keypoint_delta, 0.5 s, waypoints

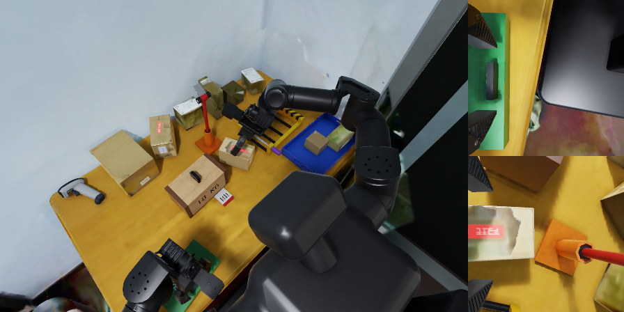R 10 897 667, -33 94 13, 39 0 92, 108. L -120 927 131, 6 100 -3, -59 1 -81, 83. Camera 1002, 0 83 56, 100 0 0

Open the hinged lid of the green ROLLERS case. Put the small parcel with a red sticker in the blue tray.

R501533497504500502500501494 L498527500500500502495502495
